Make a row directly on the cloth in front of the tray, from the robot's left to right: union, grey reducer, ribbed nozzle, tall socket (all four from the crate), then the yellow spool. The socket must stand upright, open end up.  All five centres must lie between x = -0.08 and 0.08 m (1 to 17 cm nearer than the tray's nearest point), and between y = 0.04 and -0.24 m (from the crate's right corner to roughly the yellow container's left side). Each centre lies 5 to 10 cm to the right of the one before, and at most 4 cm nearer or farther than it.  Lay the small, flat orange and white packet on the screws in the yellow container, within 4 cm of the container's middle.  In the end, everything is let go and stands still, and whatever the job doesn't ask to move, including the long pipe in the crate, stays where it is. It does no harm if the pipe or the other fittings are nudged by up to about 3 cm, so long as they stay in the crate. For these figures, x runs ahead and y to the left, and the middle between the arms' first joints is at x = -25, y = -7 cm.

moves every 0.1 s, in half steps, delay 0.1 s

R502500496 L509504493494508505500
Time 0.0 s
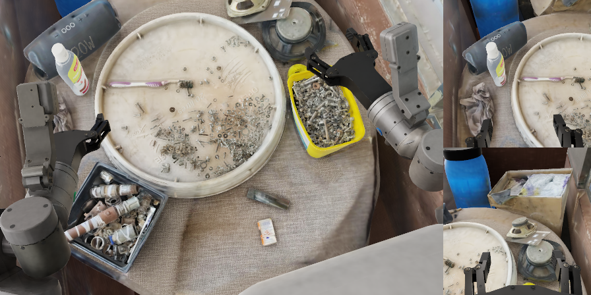C570 R545668357456523587589500545072e602662223 L445675325493558581600499510073e447663199

R504502492 L518510484488518507500
R511502481 L527510479483524511500
R516502475499502498500 L529510475480528513500
R520506464499504498500 L531510475482530512500e412450511
R525506457497506500500 L526510475481528515500e397430515
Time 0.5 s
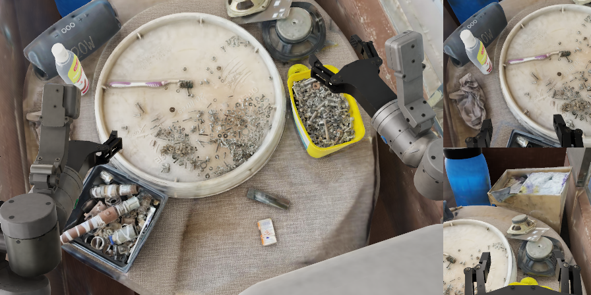C570 R548668352457524587590500544072e604659218 L452678320504570571599506488073e436656201

R530510448497506500500e529466444 L524512473481528518500
R532508441497506500500e534458440 L526510475481530518500
R532512434496504498500 L526512475481530515500
R536510433496506498500 L521512478481528515500
R526510456 L512508486487516510500
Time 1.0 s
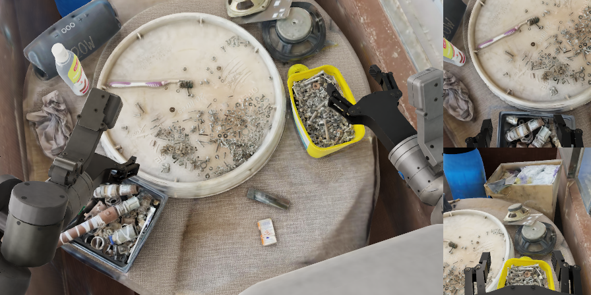C570 R555669340461525589592501540072e608652205 L459682313511581557592513464073e417641207

R525510455499504498500 L508506488490516510500
R532506444499506498500 L519512479486522511500e467436542
R527512450496504498500e523448459 L513508484487518510500e471444538
R527510450496504498500e524444463 L511504488489518512500
R531508442498504497500 L521508481485522510500
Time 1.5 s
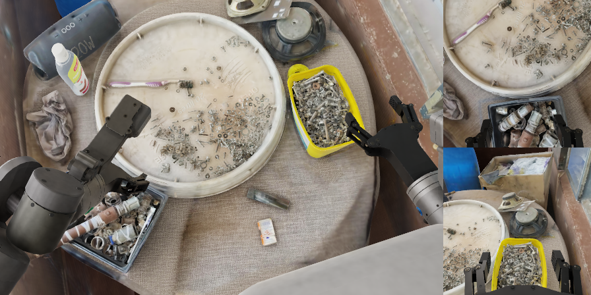C570 R561671328465527590593501536072e611639193 L464684309513588546584515447073e409627217

R527510450 L514506486489518509500
R527510450496506498500 L510506487489518512500
R531508442497506500500 L519512479483524514500
R524510456e519444479 L513506487487518510500
R525510457496504498500e523444487 L513504487489518509500
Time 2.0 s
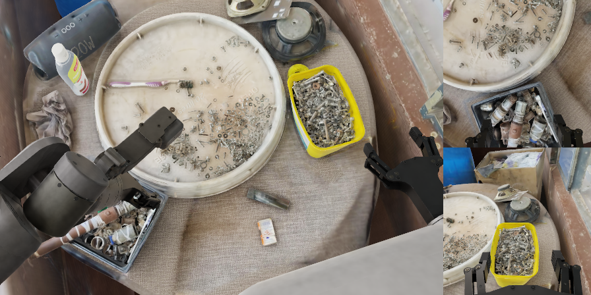C570 R569673314469529591595501532072e612623183 L469687303512594530570513430073e407613230

R525506447499504498500 L522510480484524512500
R516510459 L514506489490518510500
R515510465494502499500 L513506490489518509500
R518506465497502500500 L518510481485520510500e520452558
R518508471 L516506488489516509500e520452551
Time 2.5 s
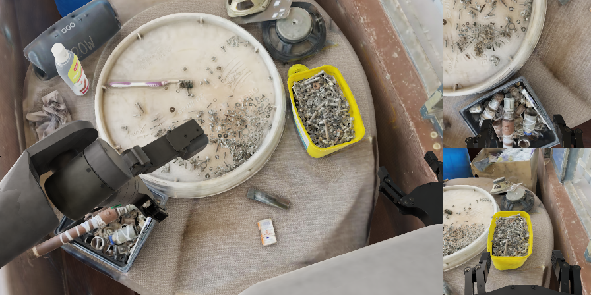C570 R573673306471529591595500530072e614613180 L474689298510598518558509419073e409605240

R513506477497502500500 L511506491492516509500
R511504481 L513508487489518509500
R509504483499502498500 L514508486489516509500
R508504488 L508504494492510506500e524460537
R507502492e511488504 L508504494494510505500e525452534
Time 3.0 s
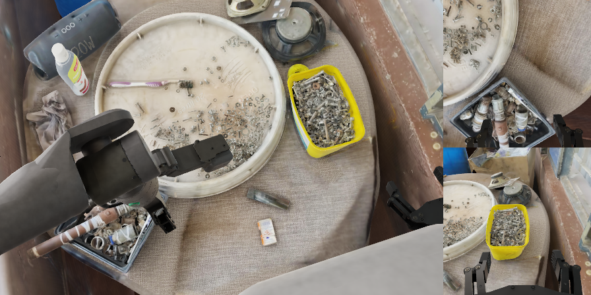C570 R576674301473530591596500529072e614607178 L479692294505600506544503410073e415596252

R505502493e514492504 L503502498495510507500
R499502493 L507504492492510506500
R501502494 L508504494494510505500
R501502494 L508504494495508507500e531458529
R502502496 L503502498498504504500e525462521
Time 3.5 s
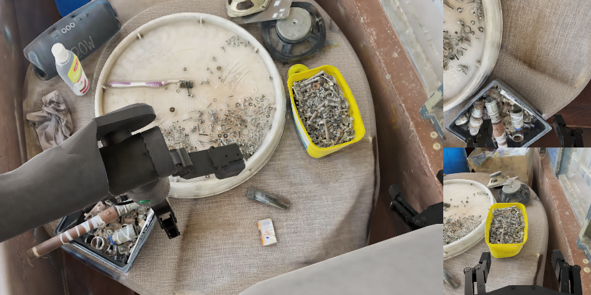C570 R576674300473531591596500529072e615605178 L481692292502600500537500407073e419590257

L494498505
L497500502
hold
hold
hold
L513506500502490499467
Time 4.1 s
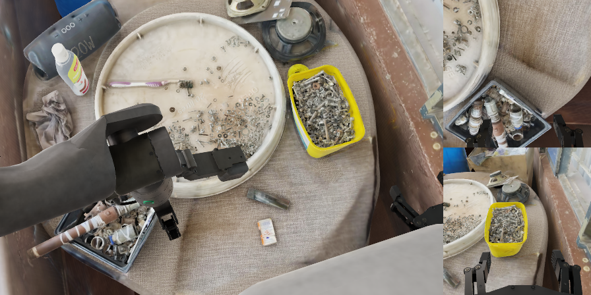C570 R577675299473531591596500528072e615605178 L480693292500600500536500407073e422588260

L524512499505478496467
L538520496506470495478
L543522494506466495495e520514522
L548524493506464495500e533492532
L538522500509464498500
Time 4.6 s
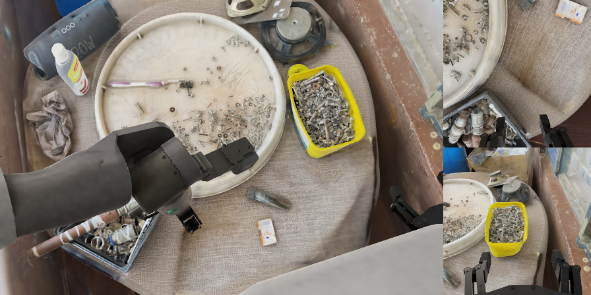C570 R577675299473531591596500529072e615605178 L490697293503600507561503421041e424594263

L540524496508464497500
L544524491508464497500
L545524490508466497500
L547524491506466495500
L548524493505464493500
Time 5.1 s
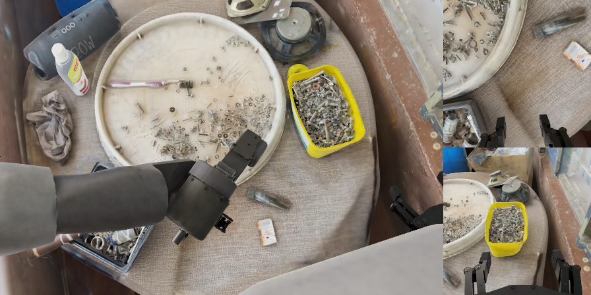C570 R577675299473531591596500529072e615605178 L499702292502599515583507444041e431598269

L546524494506464495500e521564511
L546524494506464495500e525570509
L551526487505462493500
L549524491506462495500
L548524493506464495500
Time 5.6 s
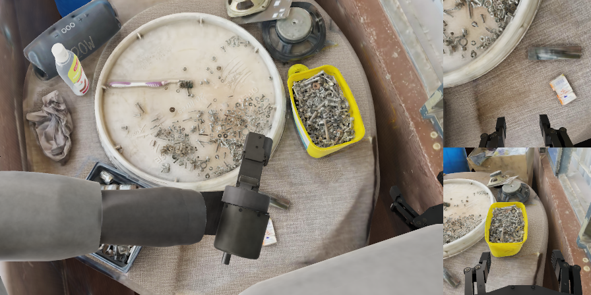C570 R577675299473531591596500529072e615605178 L510708292499597522597506476041e438611272

L546526494508464494500
L546526494508464494500
L529516492502478496500
L525516496502482496500
L521516501505478496500
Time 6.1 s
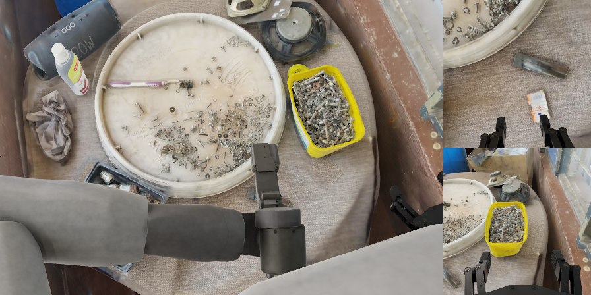C570 R577675299473531591596500529072e615605178 L519713291496596528600503504041e447622273

L525518496503480498500
L518512496502486499500
L514512499502492499500
L510512500502494499500
L509514498502494499500
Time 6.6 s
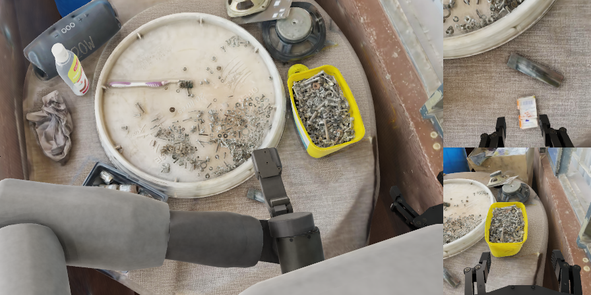C570 R577675299473531591596500529072e615605178 L523716291494595530598501518041e452627273

L509514498502494499500
L509514498500494500500
L506510498
L503506498
hold
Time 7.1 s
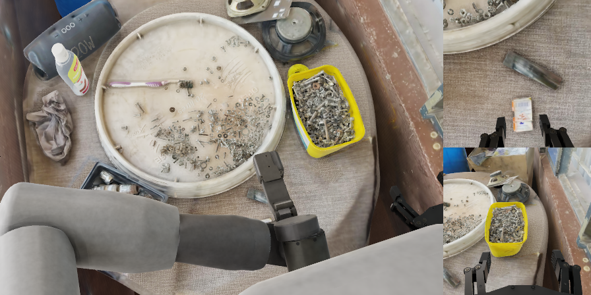C570 R577675299473531591596500529072e615605178 L525719290493595530598500522041e454630273

hold
hold
L502510496
L504520492
L503530490
L502532493
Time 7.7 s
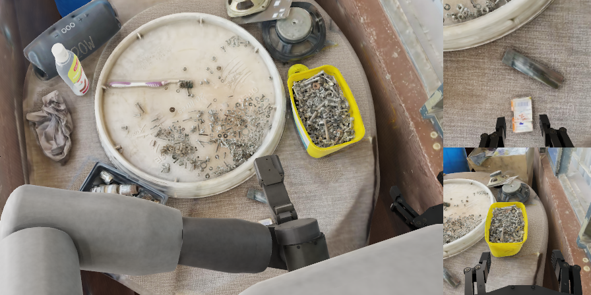C570 R577675299473531591596500529072e615605178 L525722289493595530598500522041e455631272

L500528497
L500524497
L500518500
L500514497
L502506499500502500460
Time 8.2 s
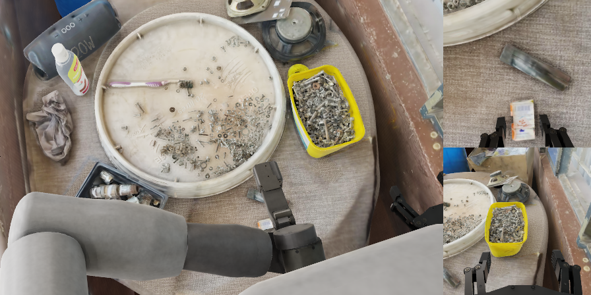C570 R577675299473531591596500529072e615605178 L525728289493595530598500522041e456634271

L502502499500502500460
L501500502500502500472
L500500500500502500474
L500500500500500500474
L500500500500500500474
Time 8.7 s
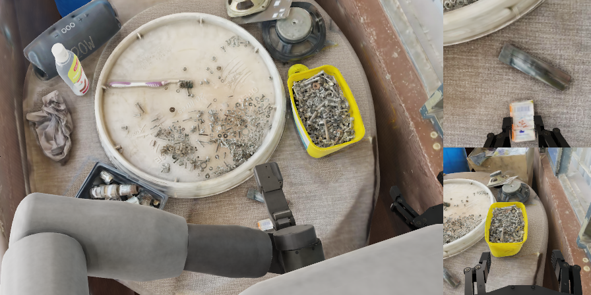C570 R577675299473531591596500529072e615605178 L525728289493595530598500521027e456634271

L500486500
L500474500
L502450503502506499490
L504434505504510499490
L508414517509518498490
L513402526509524498490
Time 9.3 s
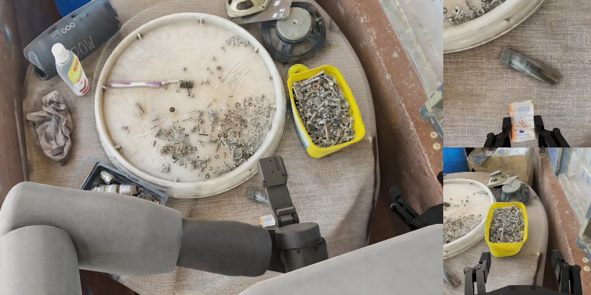C570 R577675299473531591596500529072e615605178 L526717289495595532599500516027e454628273

L524410553510526497490
L534422572510526497490
L532454576509522498490
L532480576509518498490
L529494569507516499490
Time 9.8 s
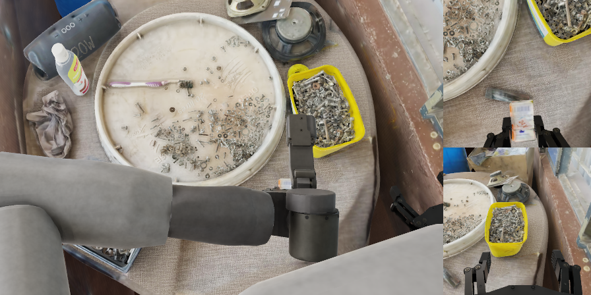C570 R577675299473531591596500529072e615605178 L533701305505592539600498492027e454617278

L530494570507518499490e515506503
L530496570507518499490e516512500
L531500565506514498490
L532500566506516498490
L532498569507516499490
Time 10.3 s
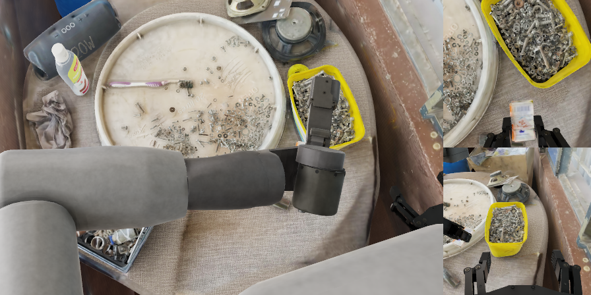C570 R577675299473531591596500529072e615605178 L542700322514589543597497475027e459617279

L527498570507516499490e524514501
L528502567506516501490e526520500
L529508566504514499490
L531506565506516498490
L514506540503510500490
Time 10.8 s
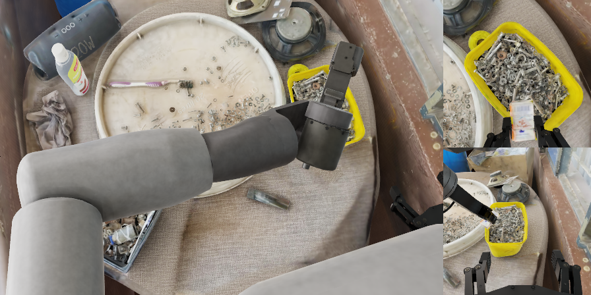C570 R577675299473531591596500529072e615605178 L549701337521587546592499461027e465619280

L508516529503508500490e516520495
L514524530504510499490e519528492
L514528524502508499490
L512520521502506499490
L506518518500506500490
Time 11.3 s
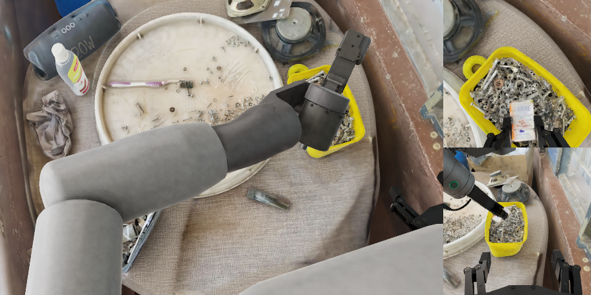C570 R577675299473531591596500529072e615605178 L553705346525585547588500453027e470621280

L502512509
L500512503
L502514499e503526490
L503516498
L503518498
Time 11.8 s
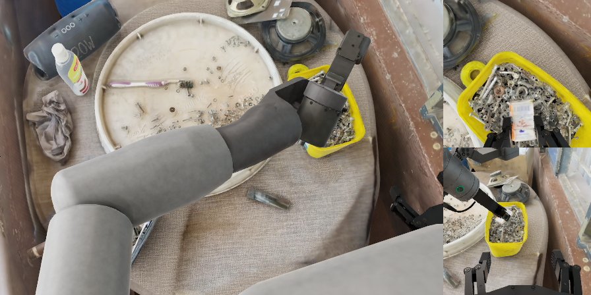C570 R577675299473531591596500529072e615605178 L553708347526585546587500451027e473625278

L500516500
L502512496
L502508499
L502504499
L502504496
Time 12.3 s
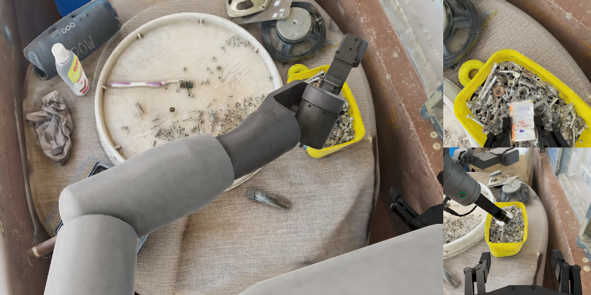C570 R577675299473531591596500529072e615605178 L553711348526585546587500451027e473629276

hold
hold
L500502497500500500514
L500500497500500500512
L500500497500500500510
L500496500
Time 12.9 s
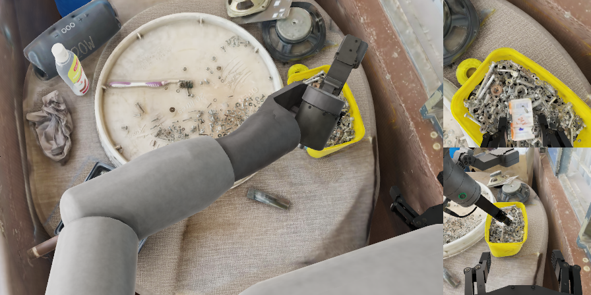C570 R577675299473531591596500529072e615605178 L553711347526585546587500451037e473630276

L500484500
L500470500
L483456495500504503489
L466448489497508505489e458490502
L445462485495514509492e448490498
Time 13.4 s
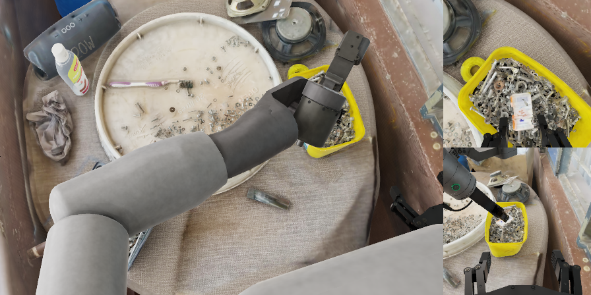C570 R577675299473531591596500529072e615605178 L551705346525586544586501449031e469628277

L440478479493516511500
L432488475493516513500
L432492475493516513500
L430498476493518513500
L430500476494518515500
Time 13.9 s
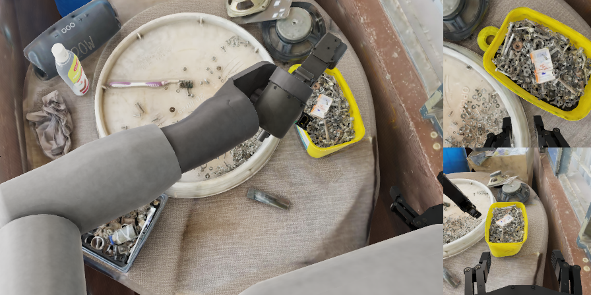C570 R577675299473531591596500529072e615605178 L533702339521592533577505436027e455623276

L456498486497510510500
L458498485495510509500e475460504
L443500476492516512500e468448505
L423498480494518515500
L450498489497510510500
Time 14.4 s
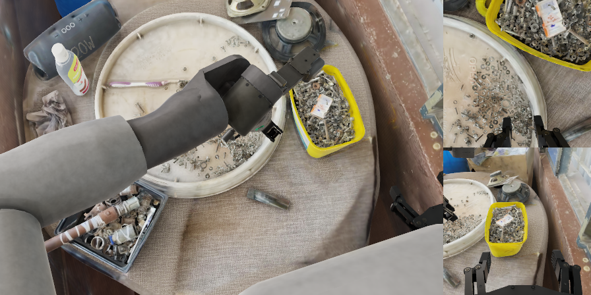C570 R577675299473531591596500529072e615605178 L519702333516596525567508426027e447614276

L453500486497510510500
L443500476494516512500e480444501
L426500474491516515500e478430502
L451496490496510511500
L453498489497510510500
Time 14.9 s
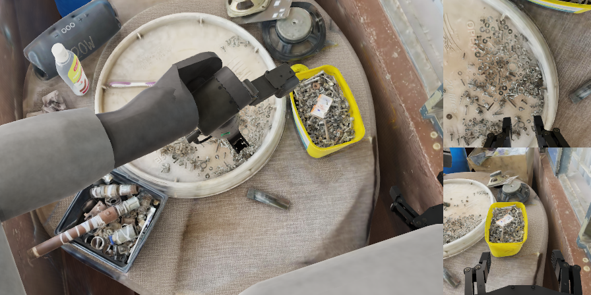C570 R577675299473531591596500529072e615605178 L506702328509598518558510419027e442603276

L441500478494516512500
L426500474492516516500e489440496
L452500484495510509500e501446502
L452498487497512510500
L440500479494516512500
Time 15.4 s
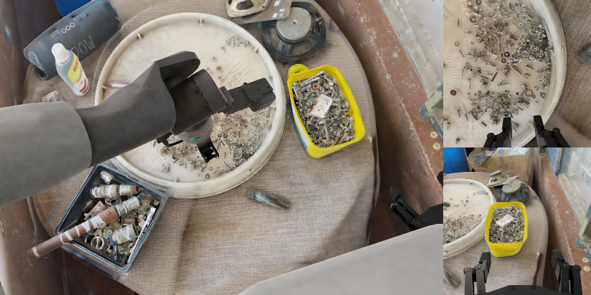C570 R577675299473531591596500529072e615605178 L493703323503599512547510412027e440594275

L429500475491516515500
L456498486496510508500
L456498486496512508500
L441500478493516511500e497470492
L428500473491516515500
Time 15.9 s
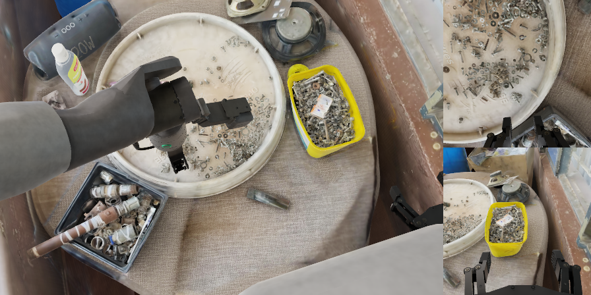C570 R577675299473531591596500529072e615605178 L481703318495600507536508407027e438588273

L454500483495510509500
L455500485496510508500
L443502479494516512500e479498486
L429504472491516515500e474500483
L461504480494508505500
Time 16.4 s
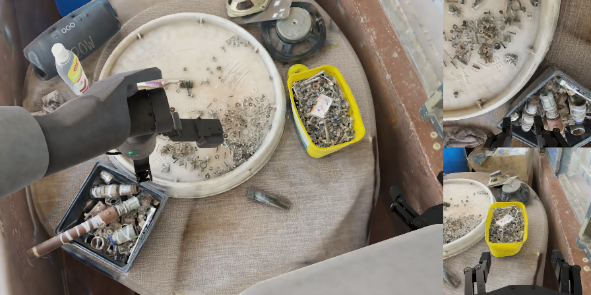C570 R577675299473531591596500529072e615605178 L465703313485599502523506403027e436583271

L466514483495510507500
L460520485495512509500
L459522481495512509500e481524492
L467516488496510508500e474530487
L479516483495506504500
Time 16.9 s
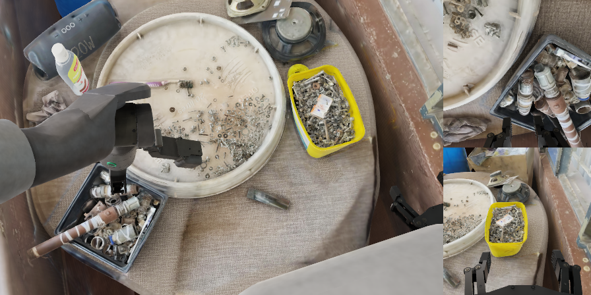C570 R577675299473531591596500529072e615605178 L455707309477597499513503401027e433585269

L489510493
L493512495
L496516498498502501500e488528494
L494516499e485534494
L499516496
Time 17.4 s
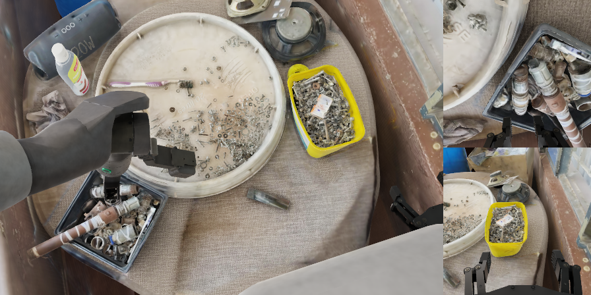C570 R577675299473531591596500529072e615605178 L452711307475597498510500400027e430590268

L499514498498502501500
L496514501
L498512501e492522496
L497506500e489518493
hold
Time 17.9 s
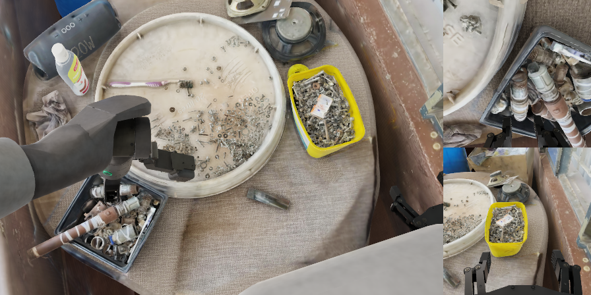C570 R577675299473531591596500529072e615605178 L451713307474597498509500400027e430594268

hold
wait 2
L502512503
L504526505
L504534502
L503532500
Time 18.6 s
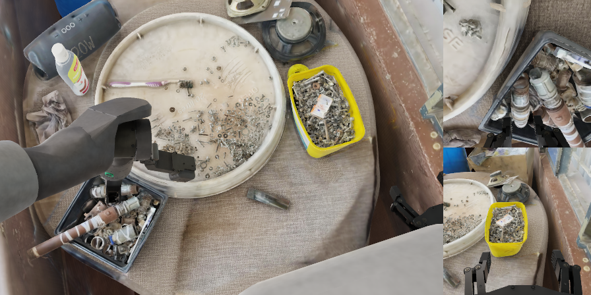C570 R577675299473531591596500529072e615605178 L452716307474597498509500400027e429597268

L502526499e496532495
L501520502e495530494
L500514497
L500506500
L498502501500500500473
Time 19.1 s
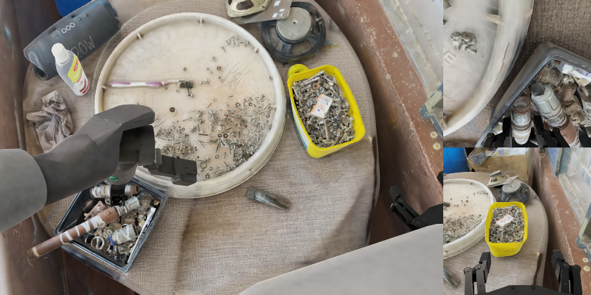C570 R577675299473531591596500529072e615605178 L452721307474597497509500400027e430603268

L498502501500500500474
L500502500500500500482
L500500500500500500482
L500500500500500500482
L500488500
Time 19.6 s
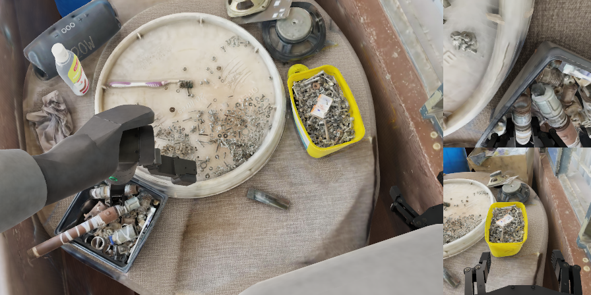C570 R577675299473531591596500529072e615605178 L452722307474597497509500400019e429602268

L500474500
L506450498
L513434490500496503490
L533442477500494503490e492480493
L548458467501494502490e498496497
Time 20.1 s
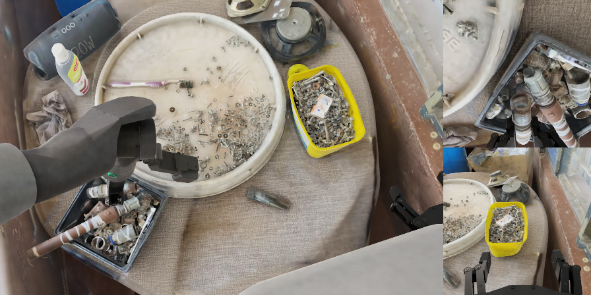C570 R577675299473531591596500529072e615605178 L453712305473596496511499401018e428597267

L556472458500496500490
L556484455500496503490
L561494454500496503490
L564498449498496501490
L530494476
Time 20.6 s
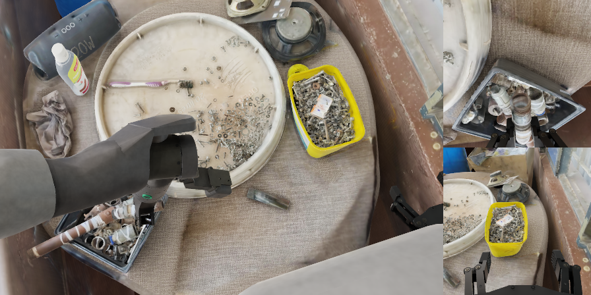C570 R577675299473531591596500529072e615605178 L469707293473596494518499402018e433596270

L529496475502498506490e548468528
L543502461499494506490e558476531
L553502458501498504490
L533500474
L532516472498500501490e541502519
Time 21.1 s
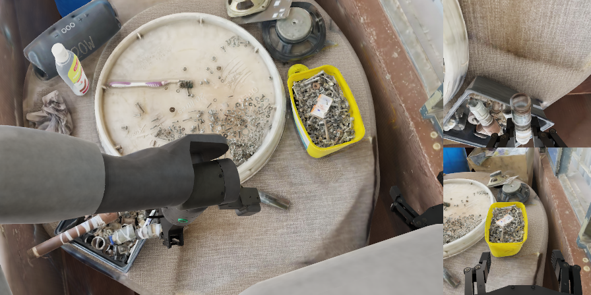C570 R577675299473531591596500529072e615605178 L478707286470595493522500402018e444591277

L541530465498496504490e558510525
L544536462499496506490
L527522476
L513530487498498501490
L508540494
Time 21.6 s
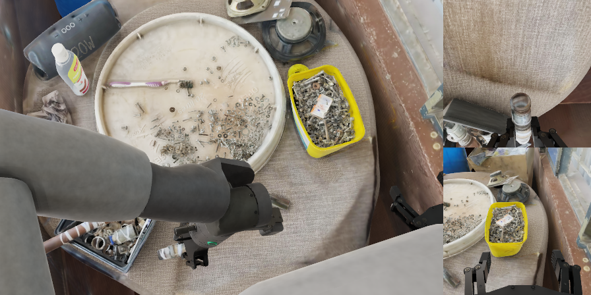C570 R577675299473531591596500529072e615605178 L487714279468594492525500403018e454596281

L508544488498496501490
L508534491
L507528492500498503490
L503516495
L500514497
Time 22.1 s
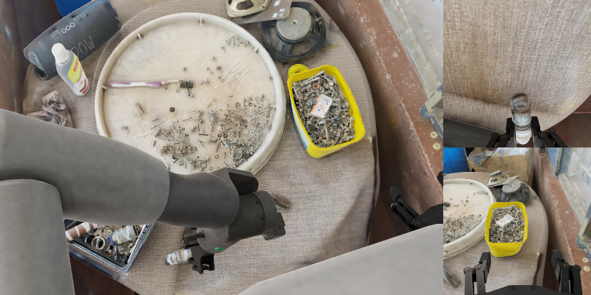C570 R577675299473531591596500529072e615605178 L489722277467594491527500404018e458602282

L498514501e492522496
L499516498e491524495
L500516497
L502514499
L499508498
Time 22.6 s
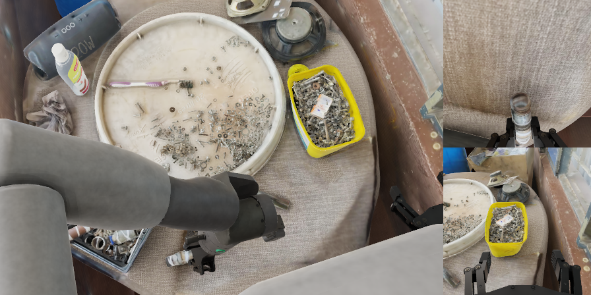C570 R577675299473531591596500529072e615605178 L489725277467594491527500404018e457607281

L499506498
L499506498
L499506498
hold
hold
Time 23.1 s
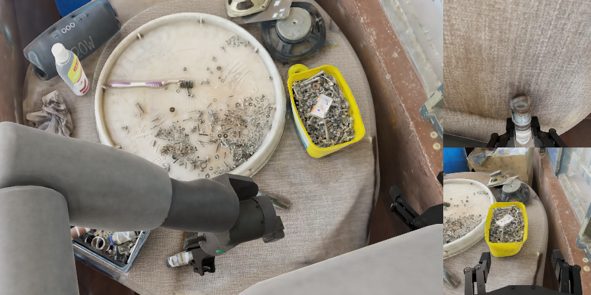C570 R577675299473531591596500529072e615605178 L489727277467594491527500404018e458608281

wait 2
L500500500500500500514
L500498500500500500512
L500498500500500500510
L500496500
L500484500
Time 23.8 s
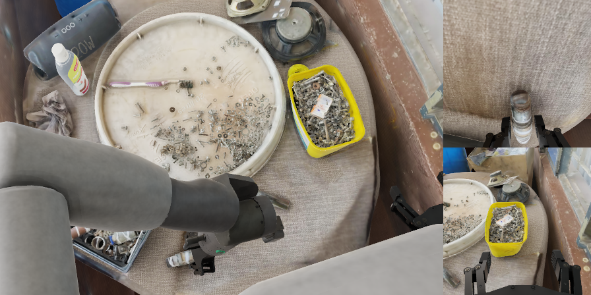C570 R577675299473531591596500529072e615605178 L489727277467594491527500404029e457607281

L500472500
L495448504502500496506
L491430505503502490506
L464422516505504483500
L438424521507506477500
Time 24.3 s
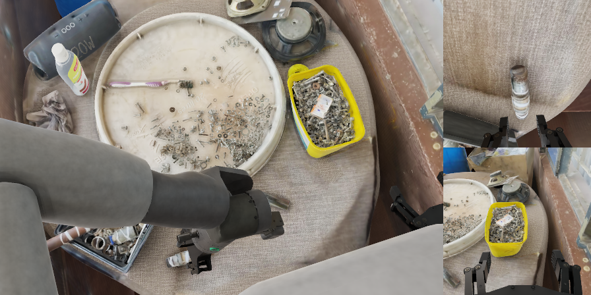C570 R577675299473531591596500529072e615605178 L487716277472596492526500403034e451599279

L427450520505504478500e403416442
L428476516504502482500e431432445
L422488518504502486500
L451494509501500492500
L456502509501500492500e454500458
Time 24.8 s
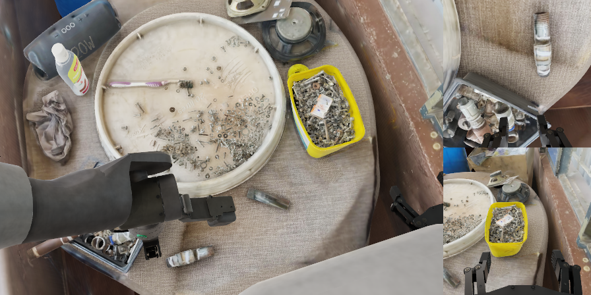C570 R577675299473531591596500529072e615605178 L471708283488599497522500402034e430583266

L457510514503502488500e446512451
L453512509501498489500
L462510507501500492500
L466506509503500495500e465516462
L477502506e465526462
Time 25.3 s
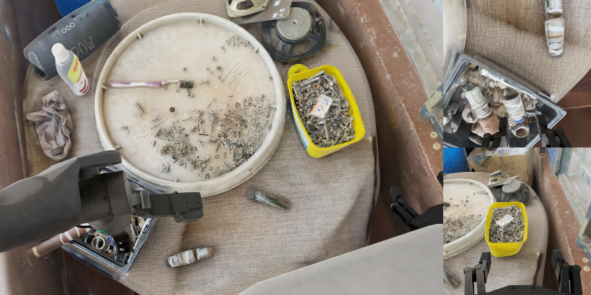C570 R577675299473531591596500529072e615605178 L460710286497600500518500402034e420584257

L490508500499498496500
L495512504
L491514502e482530481
L491514502502500499500e479536476
L494516499
